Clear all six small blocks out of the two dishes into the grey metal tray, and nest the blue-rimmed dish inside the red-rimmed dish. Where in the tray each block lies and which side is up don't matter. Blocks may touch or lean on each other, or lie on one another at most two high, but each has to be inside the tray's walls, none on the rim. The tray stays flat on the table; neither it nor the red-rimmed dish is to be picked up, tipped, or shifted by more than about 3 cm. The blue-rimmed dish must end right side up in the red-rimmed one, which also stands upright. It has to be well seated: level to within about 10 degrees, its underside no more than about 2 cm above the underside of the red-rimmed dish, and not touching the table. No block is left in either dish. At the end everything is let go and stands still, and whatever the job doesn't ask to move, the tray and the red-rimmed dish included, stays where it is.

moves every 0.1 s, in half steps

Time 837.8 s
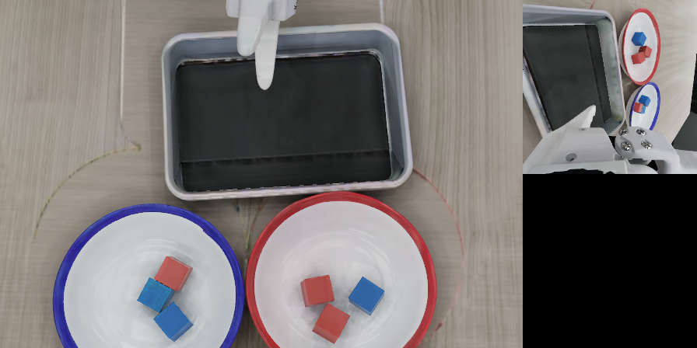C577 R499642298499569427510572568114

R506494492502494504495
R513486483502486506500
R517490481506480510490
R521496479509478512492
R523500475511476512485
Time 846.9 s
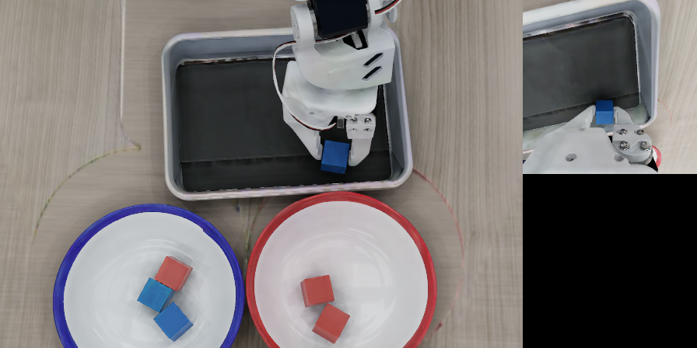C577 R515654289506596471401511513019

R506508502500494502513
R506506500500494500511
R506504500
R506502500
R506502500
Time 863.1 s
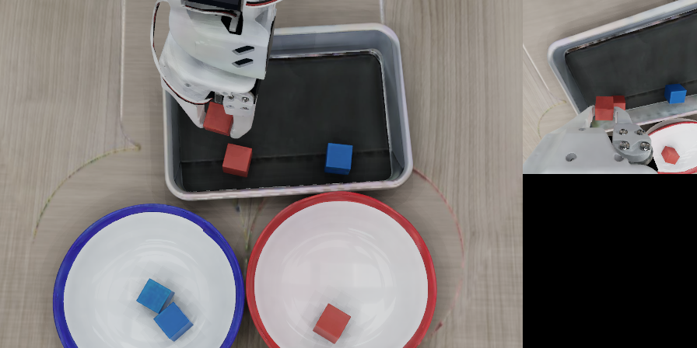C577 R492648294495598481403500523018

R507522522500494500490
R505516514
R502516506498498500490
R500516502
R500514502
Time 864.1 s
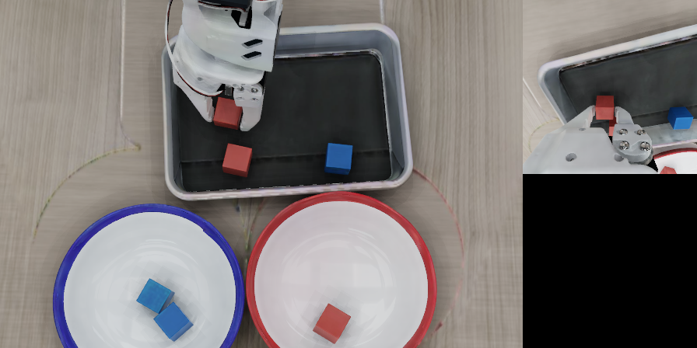C577 R493654297495598479402499519025

R500504500500500500514
R500504500
hold
hold
hold
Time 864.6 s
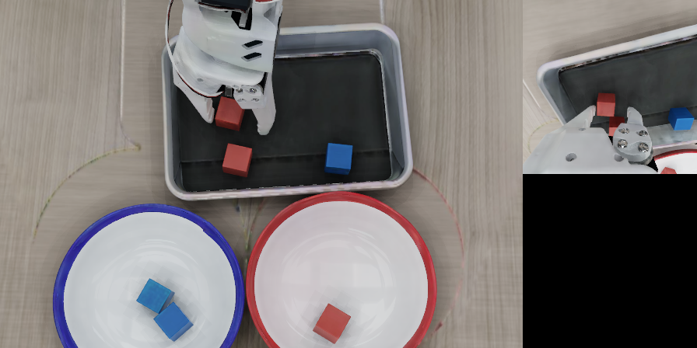C577 R493654297495598479402499519033

hold
hold
R494472498500506500500
R486444497496512500500
R474446465490516500500
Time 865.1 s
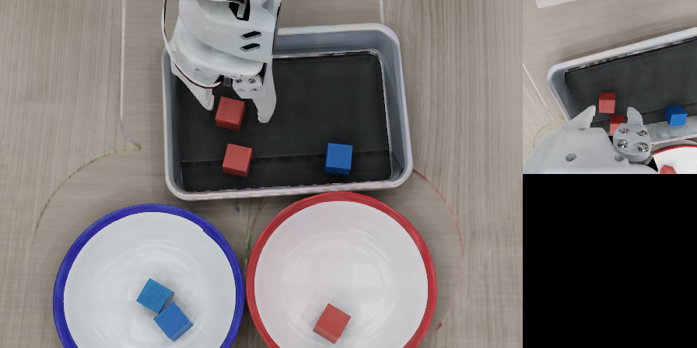C577 R493649297495598480402499521033

R469466443490516502500
R469484437492514500500
R471492437494514500500
R478496451494512500500
R478498453494510500500
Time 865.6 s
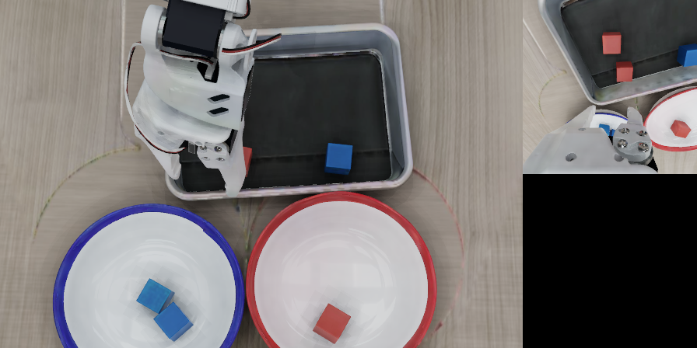C577 R487645281492596472404499527034

R476496447494510500500
R478498461496510500500
R481502471496508500500
R483500473498508500500
R483500475500508500500
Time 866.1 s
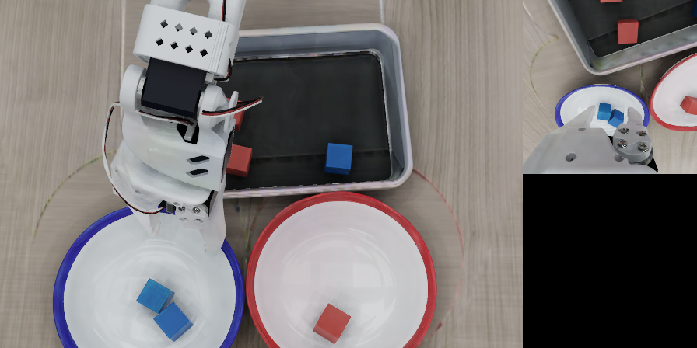C577 R484645271490594468404499529034

R483500479498508500500
R485502485498508500500
R488504491500506498500
R488504491500506498500
R488506491500506498500
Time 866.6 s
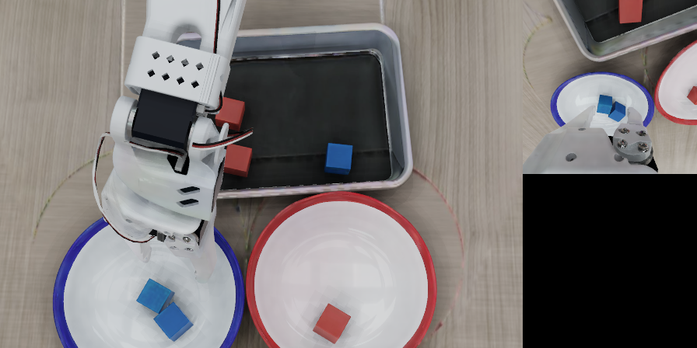C577 R482646266489594467405499530034

R488504491500506498500
R488504493502506498500
R490500496500506498500
R490498502500506498500
R492498502500506498500
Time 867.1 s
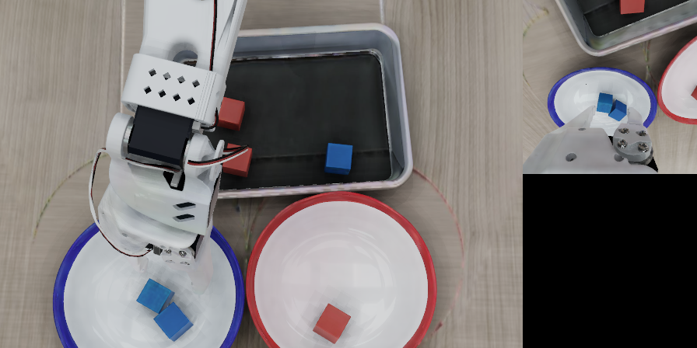C577 R482647265489594468405499531034

R492496502500506498500
R492496502
R492496502500506498500
R494498500
hold
hold
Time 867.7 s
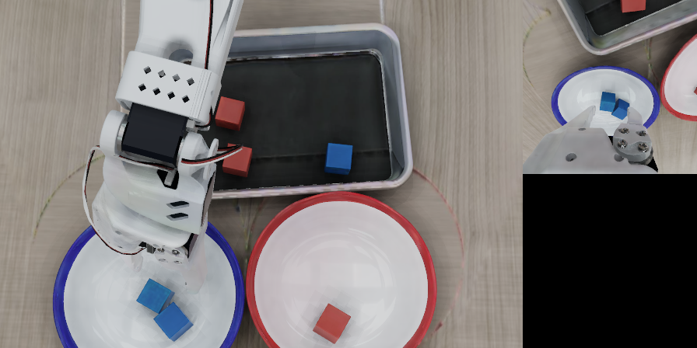C577 R481647265489594468406500533034

hold
hold
R500510496498500500500
R498518490
R495524488
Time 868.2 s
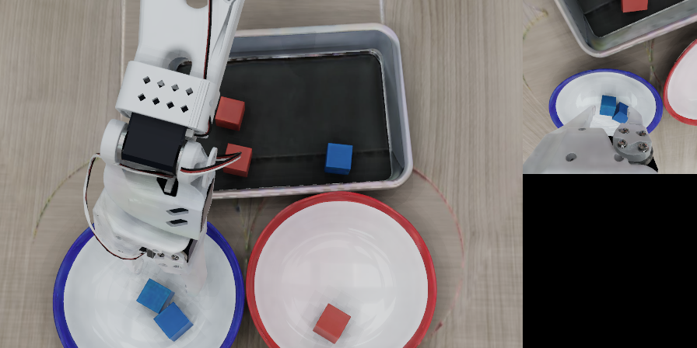C577 R480649265489594469406500533034

R493528488496500502500
R495524488
R496520492
R498512492
R498504494
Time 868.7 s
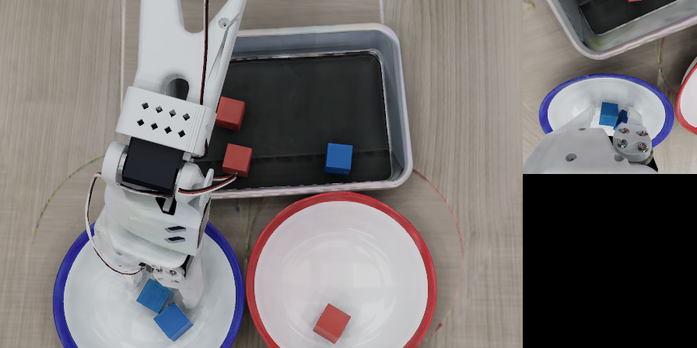C577 R480654263488594469406499533034

R498500494496500502466
R498498494496500502466
R500500496498500500479
R500498496498500500482
R500498496498500500482
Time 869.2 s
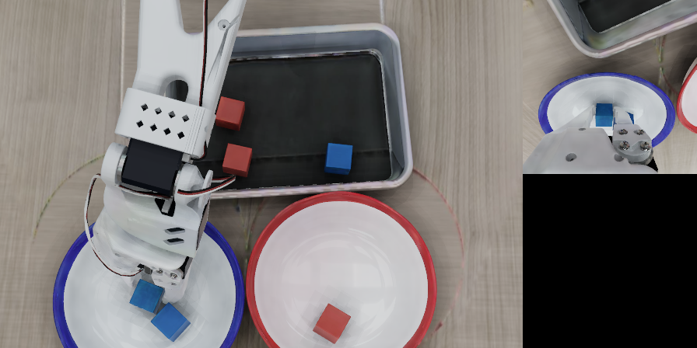C577 R479654263488594468406500534018

R500498498498498500482
R504482504
R508462508
R513448515
R517440519500496500490
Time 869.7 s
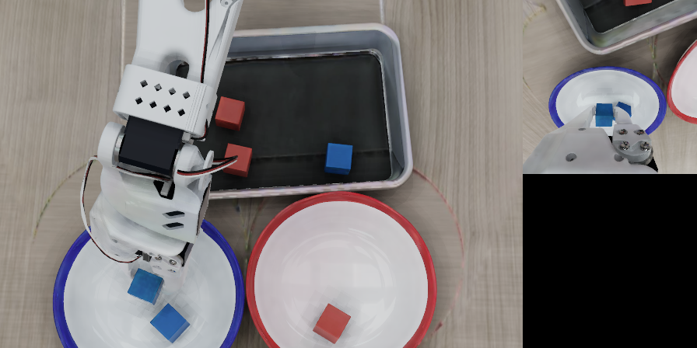C577 R480648265488594467406500534018

R513462511
R506488504
R506500504
R506500504
R506498504
R508500504
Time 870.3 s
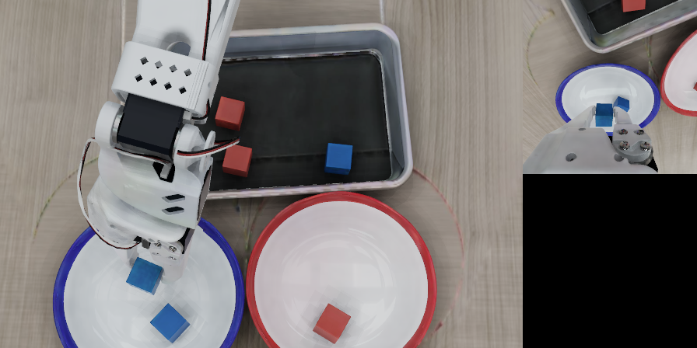C577 R480645265488594467406500534018

R506498502
R504498500
hold
hold
hold
R513492513498498500490
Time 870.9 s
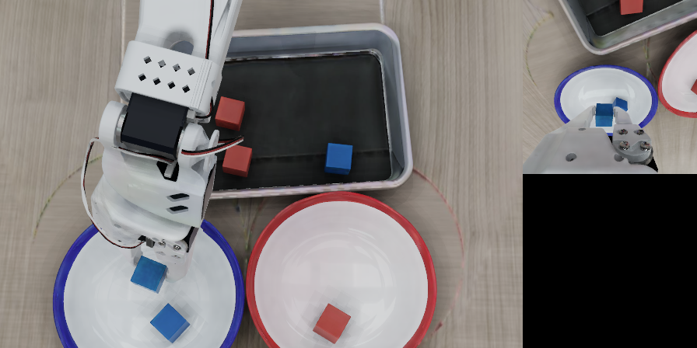C577 R481645267489594468406500533018

R523482527496494500490
R530482533494492500490
R532490537496492500490
R536498542498490500490
R536500544496488500490
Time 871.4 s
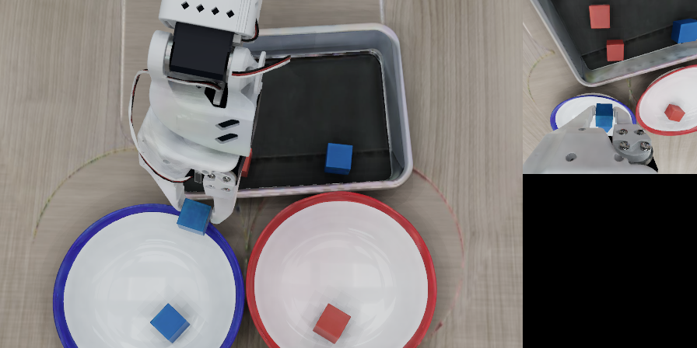C577 R490643277492594468403501525018

R540504548496484500490
R542508548496484500490
R525504527496490500490
R525506527496488500490
R534514539496484500490
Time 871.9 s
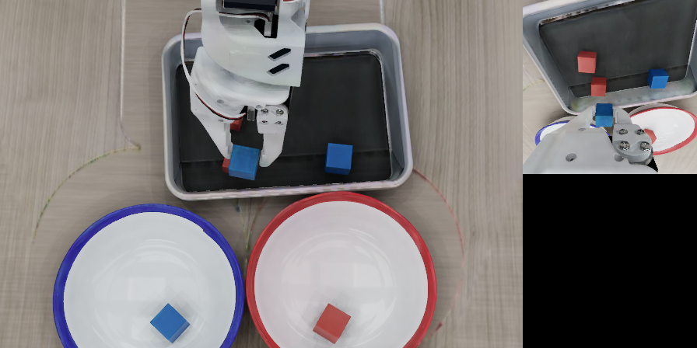C577 R499646288497594467401502513018

R530512535498486500490
R521514525498488500490
R517520521498488500490
R517522519500490500490
R515516513498492500490
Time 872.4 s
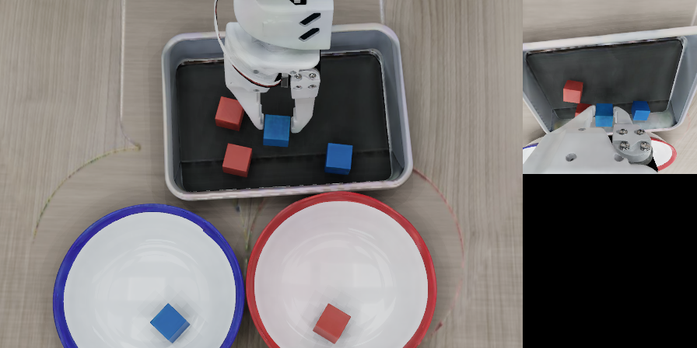C577 R504651295501595467400502503018

R508508508
R504510502
R502512500
R502516504500498500490
R502516502
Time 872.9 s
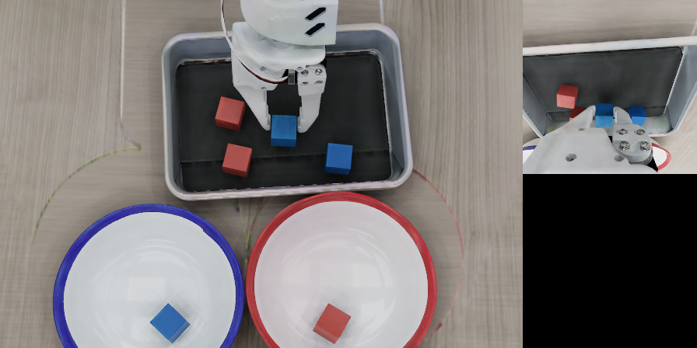C577 R505652295502593464400502500018

R502516504
R500516504
R500512502502500500514
R500508504504500500513
R500504502502500500511
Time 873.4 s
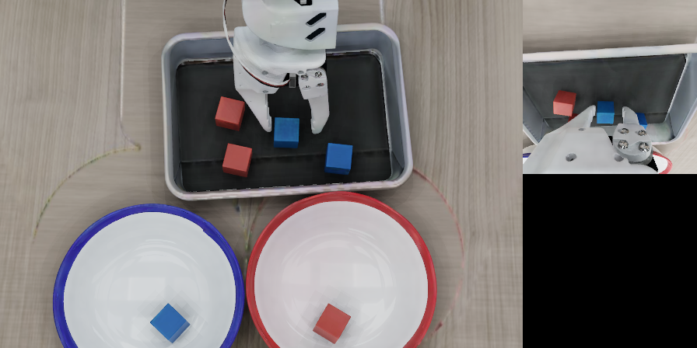C577 R505654296502593464400502500029

hold
hold
hold
hold
hold
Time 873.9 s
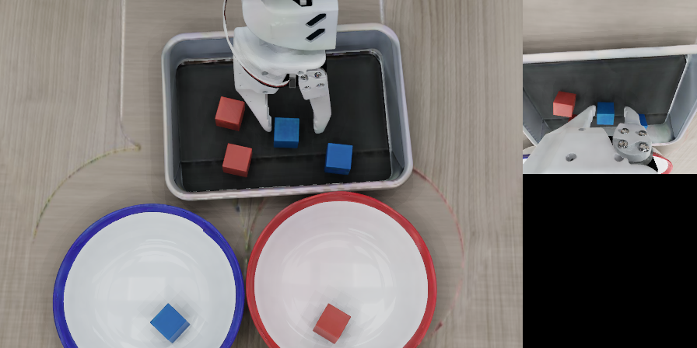C577 R505655296502594465400502500030

hold
R494474496498504500500
R486446493496510498500
R475444473494522496500
R468458457494532496500
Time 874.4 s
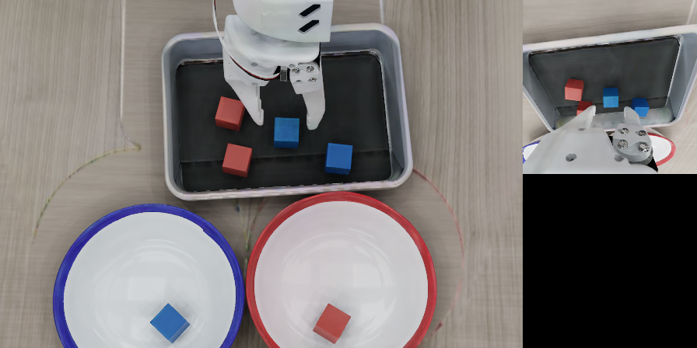C577 R503647294500594465400503508030

R464476448494538494500
R461486442494538494500
R461492442496538492500
R461494442496538492500
R461498442496538492500
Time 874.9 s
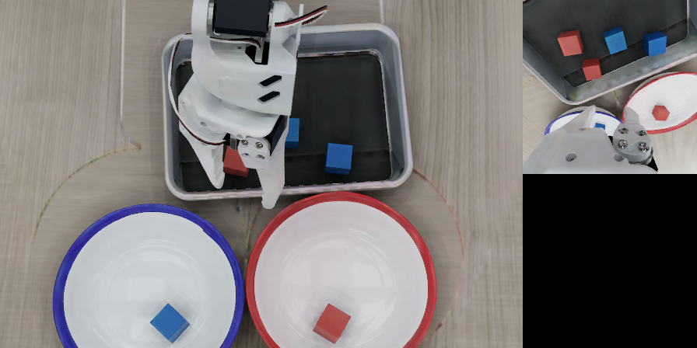C577 R495644278494591460409511539030

R459498440494538492500
R461500444496532492500
R466502451498526494500
R477502471500518496500
R479502479500514498500
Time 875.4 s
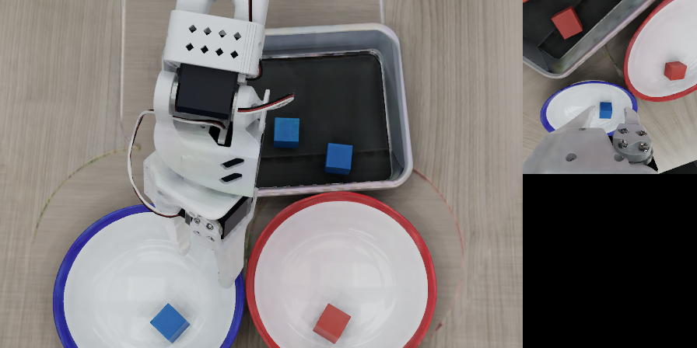C577 R488644266491590458420518557030

R479502477500512498500
R479502479500512498500
R483502485500510498500
R485502489500506500500
R486504491
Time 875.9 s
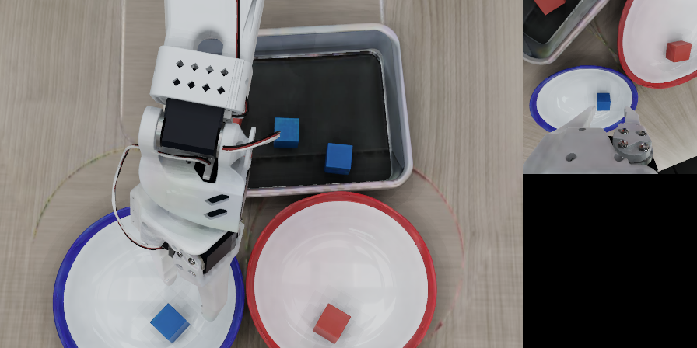C577 R486644261489590457423520560030

R484506491
R484506493
R486506493502506500500
R488502495
R490500500
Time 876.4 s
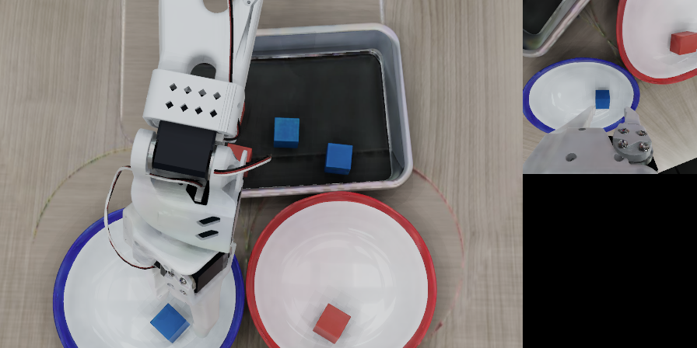C577 R484646258489590457423520561030

R490498502
R492500504
R490498502
R490496502
R496500502
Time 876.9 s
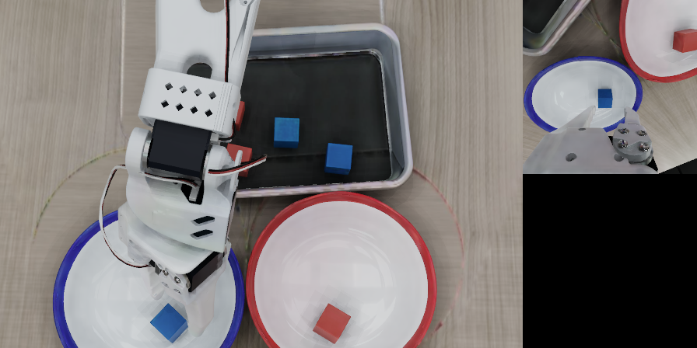C577 R483646259488590458424519562030

hold
hold
hold
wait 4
R496510494498498502500
R492520490
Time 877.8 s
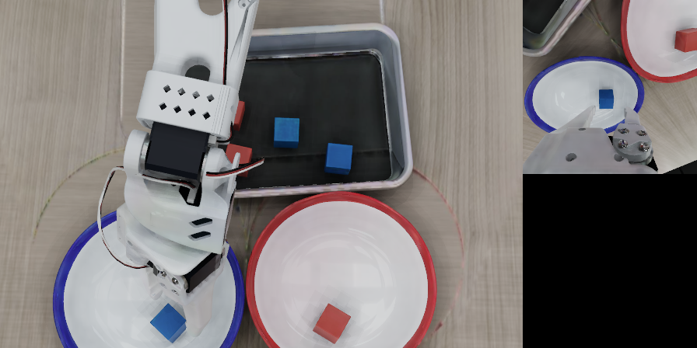C577 R483647258488590459425519563030

R491526488
R493526486
R493524488
R494520490
R496512492
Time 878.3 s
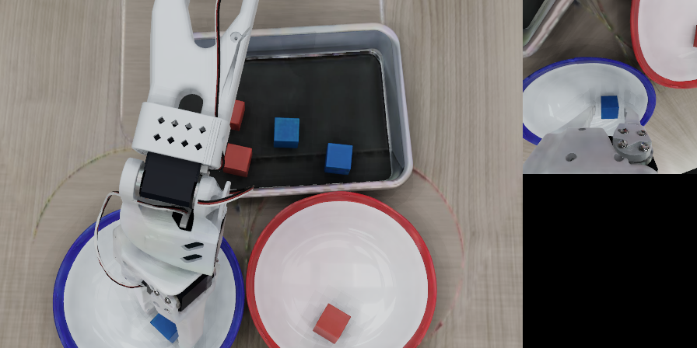C577 R481653256488590459425519564030

R498506494
R500500494496498502469
R500500498498498502469
R500500498498498502482
R500498496498498502482
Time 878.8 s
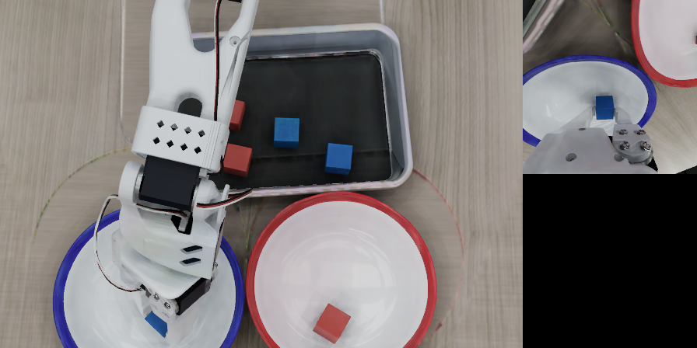C577 R481653255487590458425519564018

R500498496498498502482
R504484506
R506464510
R511450516500498500490
R515438519
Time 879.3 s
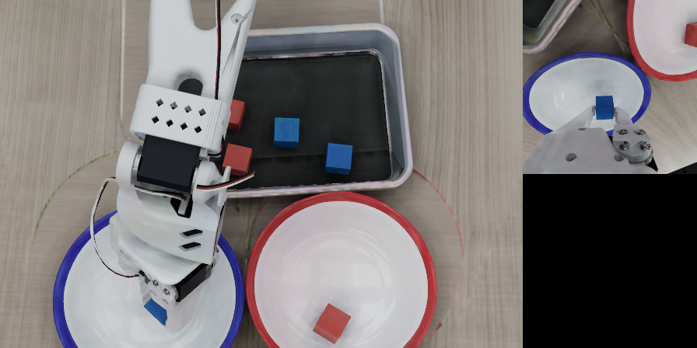C577 R481647258487590458425519564018

R511460514
R506484504
R504498502
R504498502
R504496500
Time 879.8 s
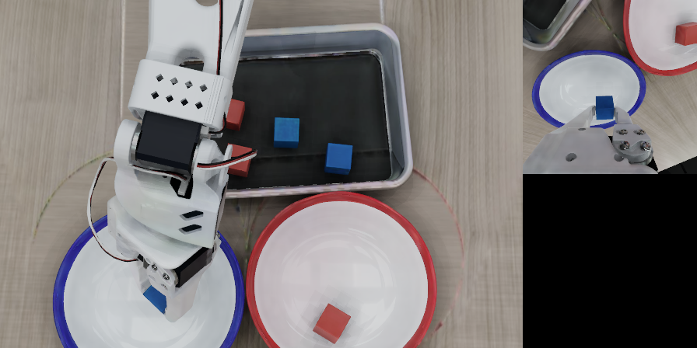C577 R482644259487590458426519564018

R506498500
R504496500
R504496498
R504498498
hold
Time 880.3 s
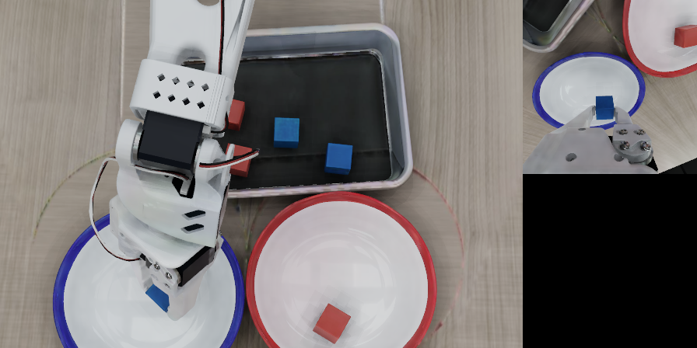C577 R482644259488590459425519564018

hold
hold
R513492513500496500490
R523484525498494500490
R530484533496492500490
R532490537498490500490
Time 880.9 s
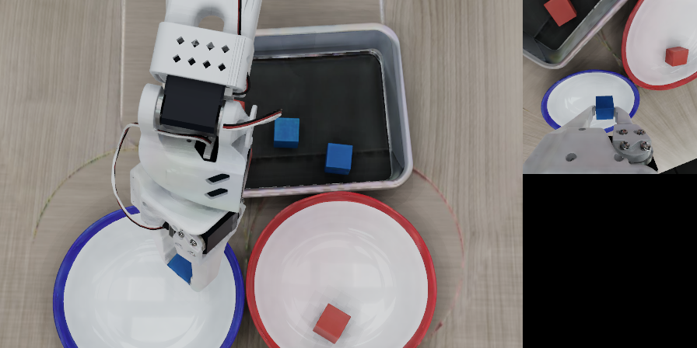C577 R487642265490591459422519560018

R538496542500488498490
R540498544500488498490
R542500548500486498490
R544502552500484498490
R530500533500488498490
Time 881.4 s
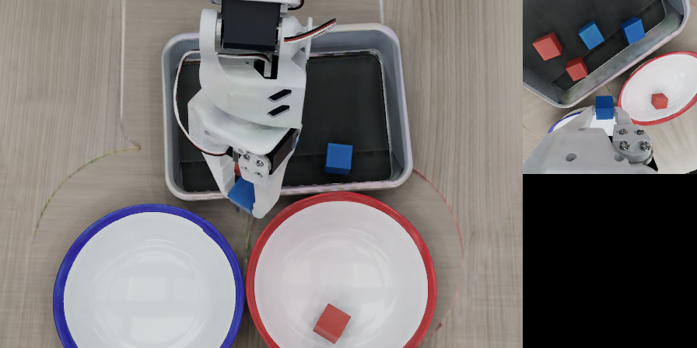C577 R498643278496592461416518551018

R530502533500486500490
R538508546502482498490
R538508542500482498490
R538508540498480498490
R540512546500476498490
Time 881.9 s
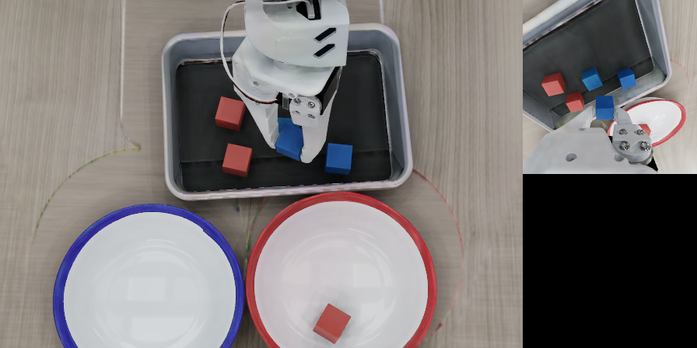C577 R507646289503593464409517537018

R538512542500478498490
R529516531500482500490
R521520523500486500490
R517520519500488500490
R513516515500490500490
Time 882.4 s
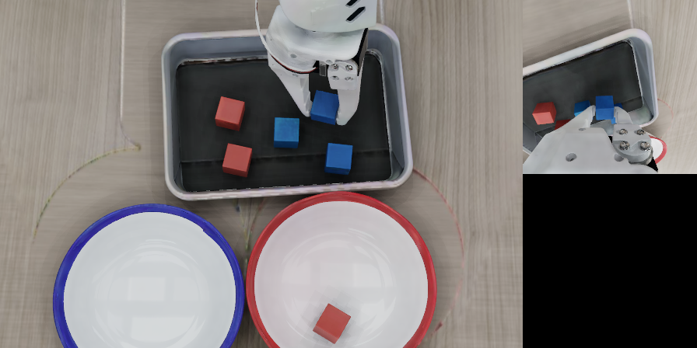C577 R513650297508594467404516523018

R508508510
R504508504
R502512502498500500490
R502516502
R502516504500498500490
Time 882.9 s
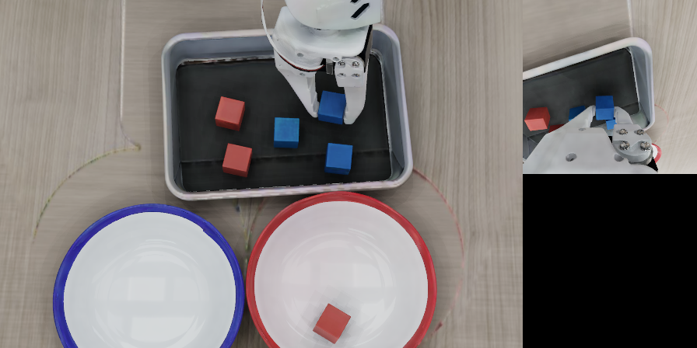C577 R514652297510593464404518519018

R502516506
R502514504
R500510504502500500517
R498508504502500500517
R500506502502500500514
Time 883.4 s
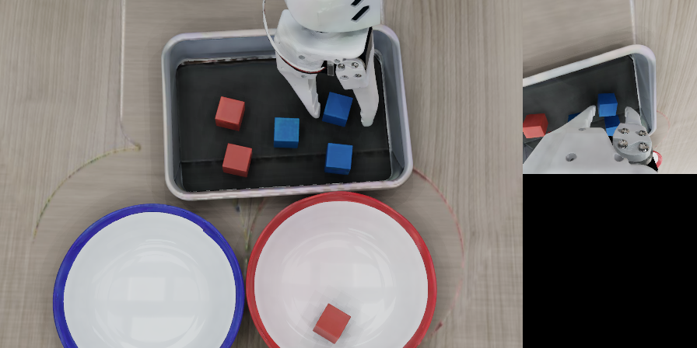C577 R515654298510593465403518518032

R500504502
hold
hold
hold
R494476498498506498500
R488448497496508498500
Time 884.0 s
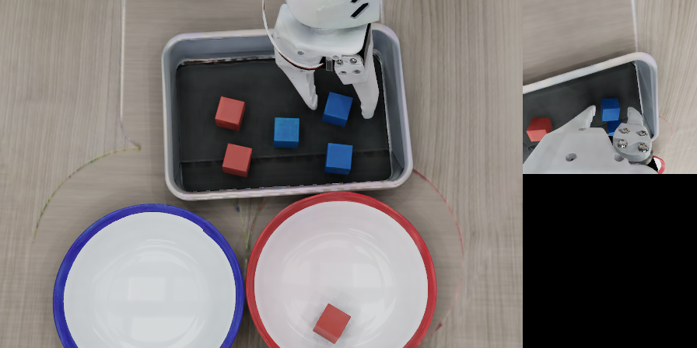C577 R514653300509595469403516519034

R487446475496514498500
R488456456496520498500
R489476444500520498500
R493490434500520498500
R494496452500514498500
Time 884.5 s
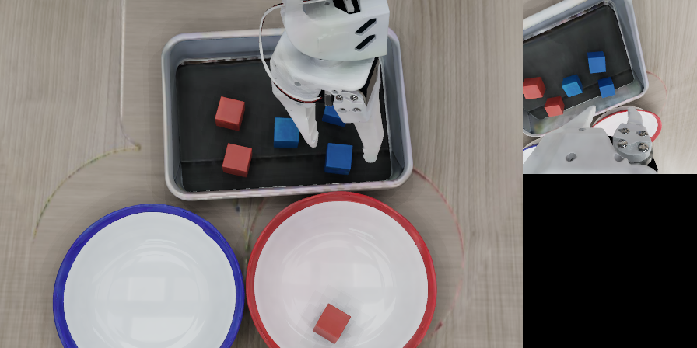C577 R513644288507593464406519529034

R494498452500512500500
R495496436498516498500
R494498458500512498500
R494502462502510500500
R494498446500514498500
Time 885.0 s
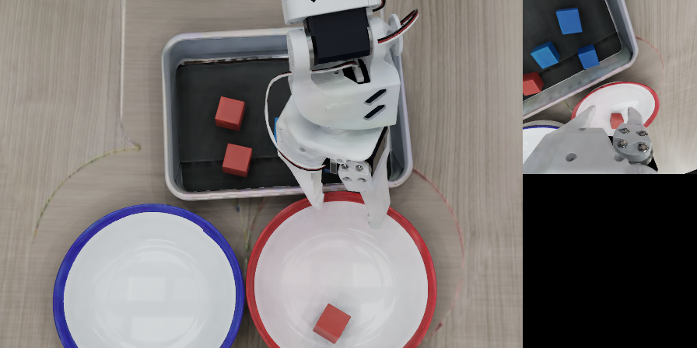C577 R514643274506592461409521535034

R493502442500514498500
R492504452502510500500
R493504470502508500500
R491502476500508498500
R491502474500508498500
